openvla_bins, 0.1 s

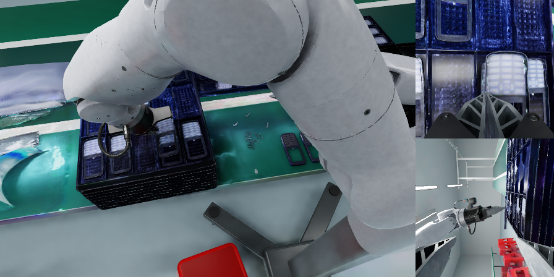R 170 -129 672, -98 16 -10, 1 56 83, 65. L -132 -10 676, 14 27 95, 96 -26 -7, 1. Camera 762, -1 -56 -83

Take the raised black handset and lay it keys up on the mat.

128 128 128 128 128 128 205 136 124 128 132 139 121 0
